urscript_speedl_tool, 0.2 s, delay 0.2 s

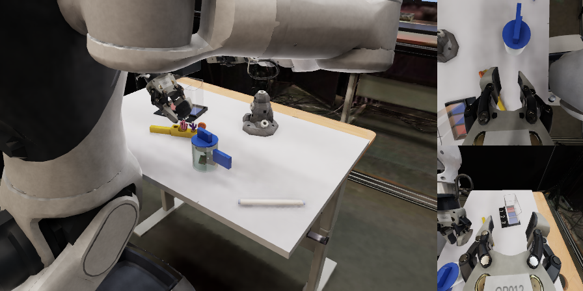R -4 277 919, -74 26 62, 64 -1 77, 71. L -97 390 771, 51 76 -40, -61 -1 -79, 36. Camera 490, 0 53 85, 100 0 0

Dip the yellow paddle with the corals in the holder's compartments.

speedl(in_tool([0.000, 0.000, 0.000, 0.00, 0.00, 0.00]), a=5) # right
rq_move(109) # right
speedl(in_tool([-0.136, -0.042, -0.053, 0.30, -0.07, -0.34]), a=5) # left
rq_move(181) # left
